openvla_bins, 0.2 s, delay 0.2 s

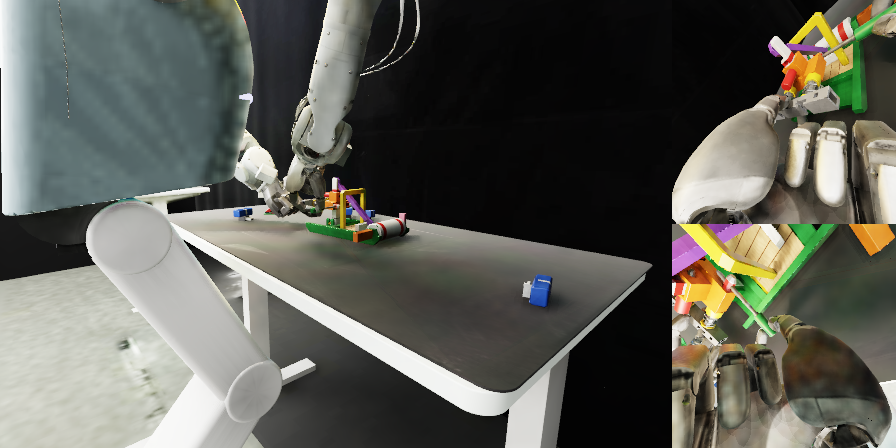R -52 -33 862, 35 75 56, 71 17 -68, 10, tips -33 -87 197, -30 -101 197, -18 -75 101, 2 -78 93, 20 -85 82. L -46 -61 990, 91 7 -41, 1 98 20, 21, tips -45 85 194, -44 114 195, -21 77 100, 0 79 94, 18 86 83. Camera 200, 0 -98 -19

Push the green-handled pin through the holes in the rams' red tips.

129 128 129 128 128 128 0 128 128 128 128 128 128 128 128 128 128 128 128 128 128 128 128 128 128 128 128 128 0 128 128 128 128 128 128 128 128 128 128 128 128 128 128 128
